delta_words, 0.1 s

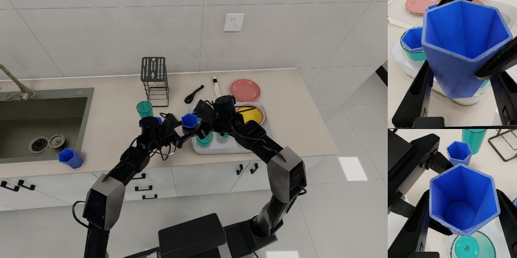R -1 649 425, -80 47 37, 42 -1 91, 61. L -5 684 422, 80 25 54, 56 0 -83, 59. Camera 869, 2 85 52, 100 -2 0

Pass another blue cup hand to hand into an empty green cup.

R left 2 tipaway 0 close 41 L right 0 open 37
